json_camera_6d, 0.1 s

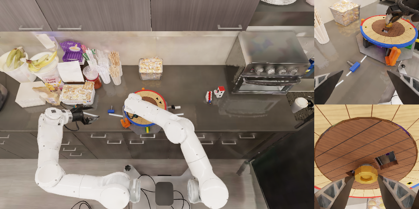R -84 8 1308, 18 4 98, -93 -32 19, 36. L -388 49 1210, 63 -10 77, 61 68 -41, 77. Camera 1234, -1 -51 -86
{"right": {"position": [-0.084, 0.008, 1.308], "rotation": [-0.327, 0.945, 0.021, -0.927, -0.325, 0.188], "gripper": 0.036}, "left": {"position": [-0.388, 0.049, 1.210], "rotation": [0.482, -0.729, -0.486, 0.614, 0.677, -0.406], "gripper": 0.077}}

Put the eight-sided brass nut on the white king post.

{"right": {"position": [-0.083, 0.008, 1.309], "rotation": [-0.329, 0.944, 0.022, -0.926, -0.327, 0.187], "gripper": 0.053}, "left": {"position": [-0.388, 0.049, 1.210], "rotation": [0.481, -0.729, -0.486, 0.614, 0.676, -0.406], "gripper": 0.077}}
